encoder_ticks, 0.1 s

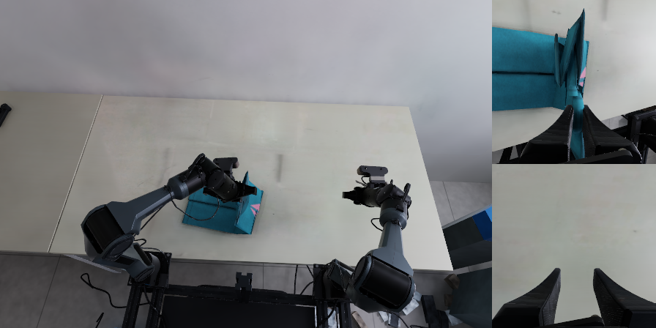R joints -25 73 -41 15 42 -35, 259 -381 143, 41 1 -91, 1 -100 -1, 37. L joints -46 91 -67 -13 57 -37, 209 25 179, 8 -32 -94, -7 -95 31, 12. Camera -127 -18 1044, 47 3 -88, 7 -100 1
1765,2883,1584,2219,2528,1654,37,1529,3080,1289,1897,2691,1624,12

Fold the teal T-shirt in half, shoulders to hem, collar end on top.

1765,2883,1584,2219,2528,1654,38,1625,3006,1385,1829,2664,1780,0
